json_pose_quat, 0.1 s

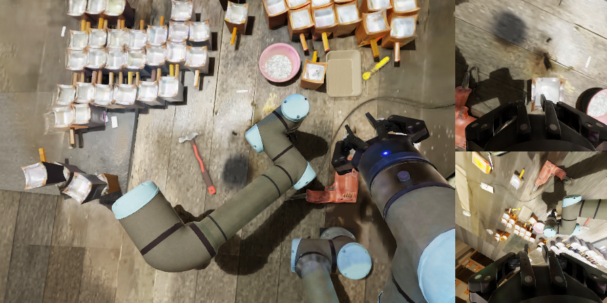R 378 -172 689, 57 0 -82, -43 85 -31, 35. L 470 -88 144, 0 1 -100, 95 31 0, 35. Camera 294 0 1180, 8 13 -99, 1 -99 -13
{"right": {"position": [0.378, -0.172, 0.689], "rotation": [0.289, -0.263, 0.917, -0.084], "gripper": 0.035}, "left": {"position": [0.470, -0.088, 0.144], "rotation": [0.004, -0.585, -0.811, -0.002], "gripper": 0.035}}

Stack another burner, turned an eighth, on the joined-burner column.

{"left": {"position": [0.469, -0.084, 0.133], "rotation": [0.004, -0.586, -0.810, -0.001]}}
